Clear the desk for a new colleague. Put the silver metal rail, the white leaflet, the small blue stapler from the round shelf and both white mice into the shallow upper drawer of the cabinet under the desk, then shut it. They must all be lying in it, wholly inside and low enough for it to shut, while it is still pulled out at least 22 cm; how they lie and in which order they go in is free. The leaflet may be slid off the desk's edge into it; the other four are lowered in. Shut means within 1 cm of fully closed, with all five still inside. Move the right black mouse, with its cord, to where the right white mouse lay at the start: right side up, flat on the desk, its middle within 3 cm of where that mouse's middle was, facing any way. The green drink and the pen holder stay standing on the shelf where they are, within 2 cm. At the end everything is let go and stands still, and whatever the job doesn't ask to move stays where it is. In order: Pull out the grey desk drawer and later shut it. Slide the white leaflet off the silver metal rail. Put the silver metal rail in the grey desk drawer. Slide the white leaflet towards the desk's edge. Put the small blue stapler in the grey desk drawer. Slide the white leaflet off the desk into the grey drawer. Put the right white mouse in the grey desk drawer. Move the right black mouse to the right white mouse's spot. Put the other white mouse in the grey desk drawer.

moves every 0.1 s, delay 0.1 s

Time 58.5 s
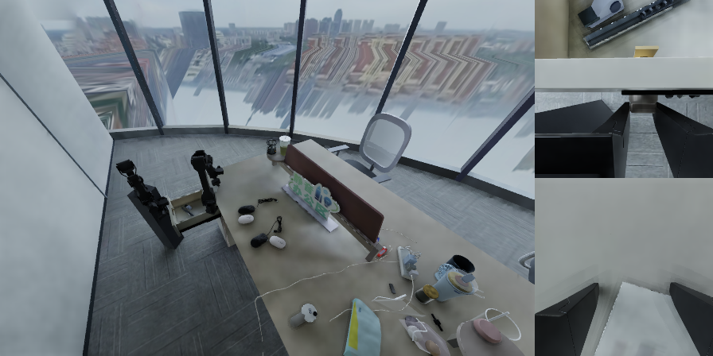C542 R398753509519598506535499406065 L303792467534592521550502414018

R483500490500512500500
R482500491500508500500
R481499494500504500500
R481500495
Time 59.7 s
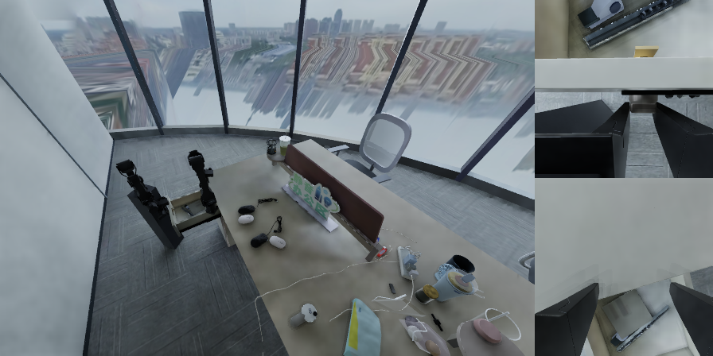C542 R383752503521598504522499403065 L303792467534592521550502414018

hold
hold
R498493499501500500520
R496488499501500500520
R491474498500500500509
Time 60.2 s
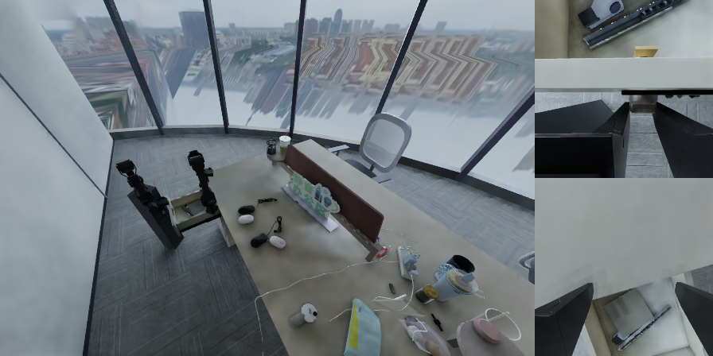C542 R381748503520598505522500403085 L303792467534592521550502414018

R488463496
R491463495
R496470496
R514480498500503501500
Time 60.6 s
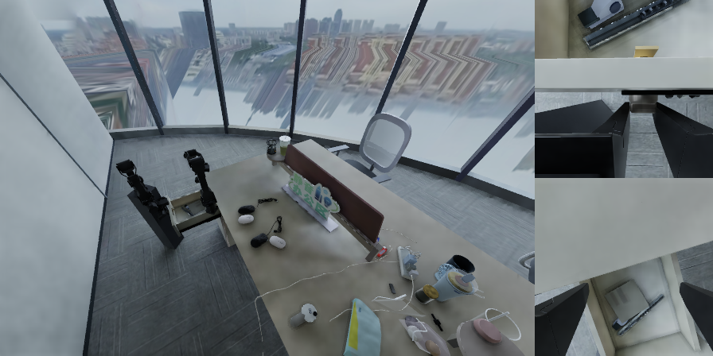C542 R378736502521598504522499402083 L303792467534592521550502414018

R531486499499505501500
R551493500499509501500
R561496501499511502500
R567498497499513502500
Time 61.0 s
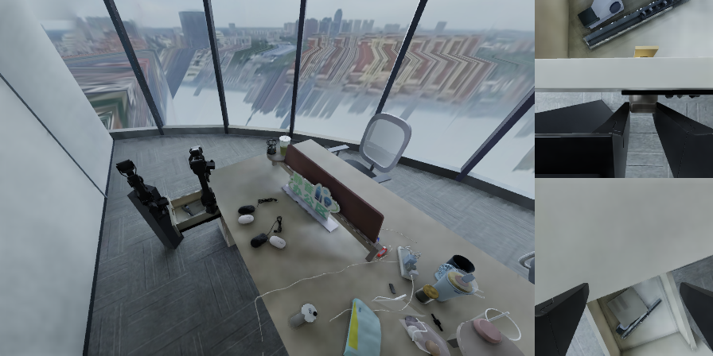C542 R400732502518598500508499400083 L303792467534592521550502414018

R567498494499513502500
R566498486500514502500
R565498481500514502500
R562499474501514501500
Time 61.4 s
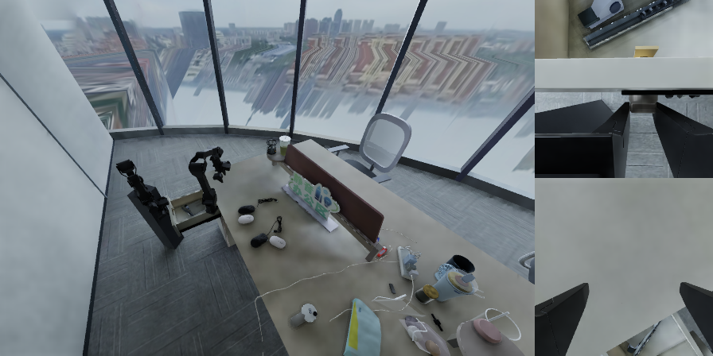C542 R423731497515599497490498401083 L303792467534592521550502414018

R560498470501515501500
R555498462501515500500
R552498457501514500500
R545498450501514500500
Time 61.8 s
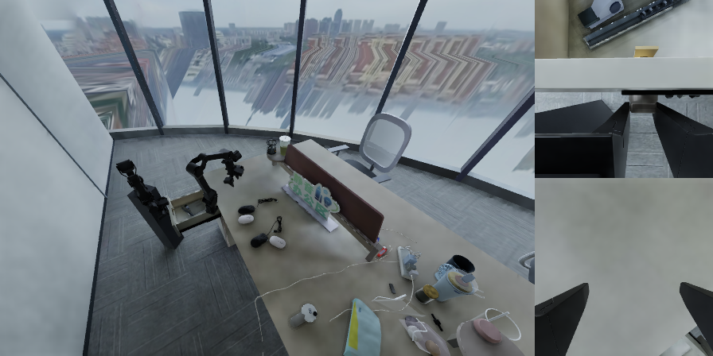C542 R445730482513599495469499405083 L303792467534592521550502414018

R540498446501514500500
R534498442500514499500
R531499440500515498500
R531499440500513498500
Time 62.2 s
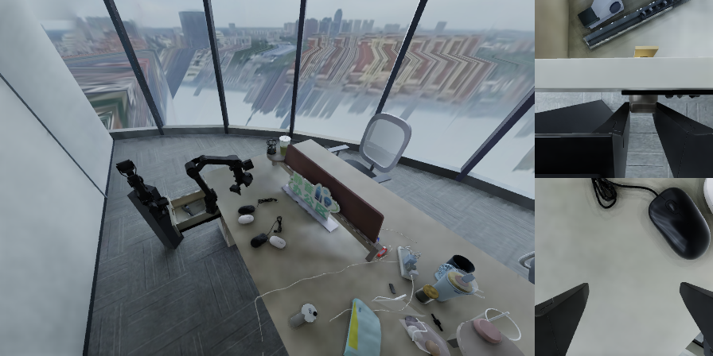C542 R460729459512599494450501413083 L303792467534592521550502414018

R533499440500512499500
R534498441499509498500
R535499441498507498500
R535499442498504498500
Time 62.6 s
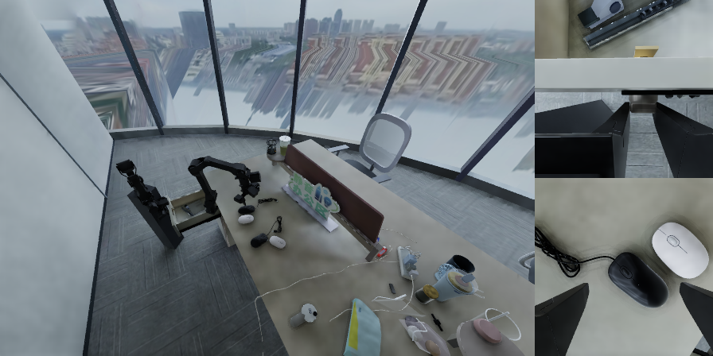C542 R473729435513599492438502421083 L303792467534592521550502414018

R536499442
R536499443498498498500
R536499443497497498500
R536499443496495498500
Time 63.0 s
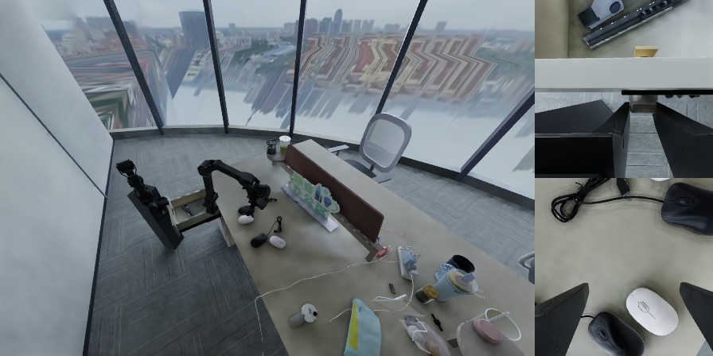C542 R487729412516598490439502421083 L303792467534592521550502414018

R536499442496493498500
R532499449497492499500
R528499457497493499500
R519500471498495500500
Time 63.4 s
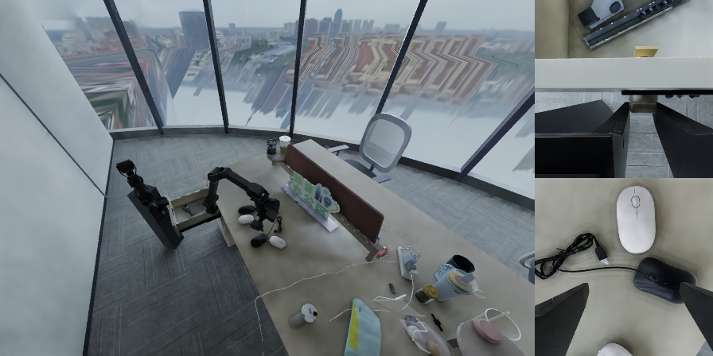C542 R500730391518598488447499415083 L303792467534592521550502414018

R512500481499497500500
R505501492
R501501498
hold
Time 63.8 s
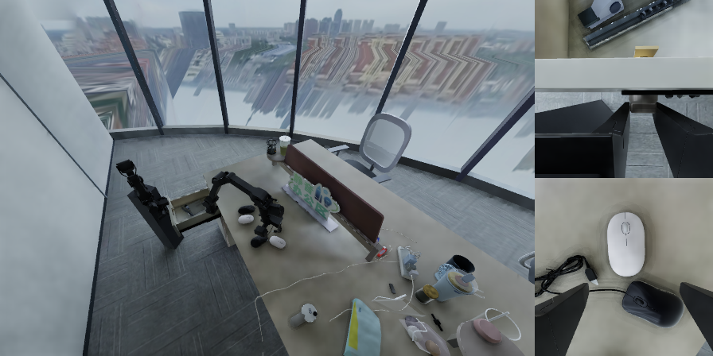C542 R503730386519597487448499414083 L303792467534592521550502414018

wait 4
R503505499
R506509498
R513520495500499500500
R519528492
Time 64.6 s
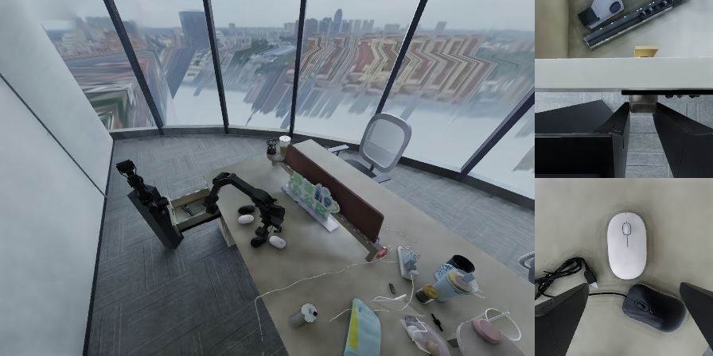C542 R505734385518597488449499414083 L303792467534592521550502414018

R520532491500498499500
R519533492
R515527494
R511521495
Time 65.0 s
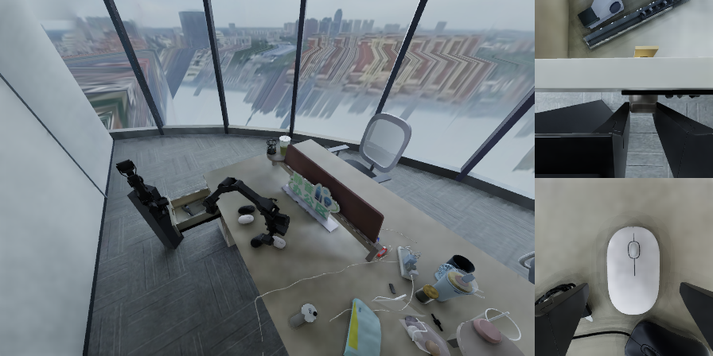C542 R512748382519597488451499413083 L303792467534592521550502414018

R506514497
R505510498
R503504499
hold
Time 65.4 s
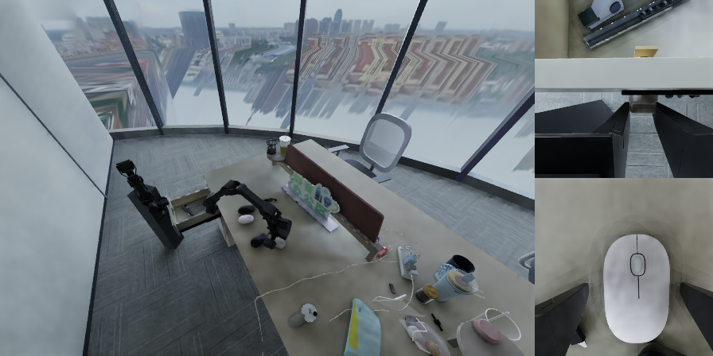C542 R514753381519597488451499413083 L303792467534592521550502414018

hold
hold
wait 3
R500500499500500500461
R500500499500500500461
